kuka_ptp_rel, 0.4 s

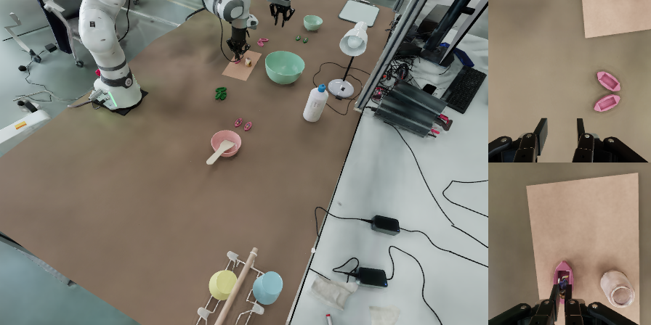R joints 45 34 17 -111 -16 143 -21, 298 12 32, 0 -1 -100, 100 6 -1, 11. L joints -23 4 -8 -140 2 144 57, 418 279 132, 0 0 -100, -100 -2 0, 37. Camera 861 -1142 883, -21 53 -82, 89 45 6

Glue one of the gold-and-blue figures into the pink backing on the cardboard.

R: PTP_REL {A1 -0.31, A2 0.21, A3 0.21, A4 -0.18, A5 -0.01, A6 0.45, A7 -0.53}
R: GRIP(0.4)
L: GRIP(36.5)
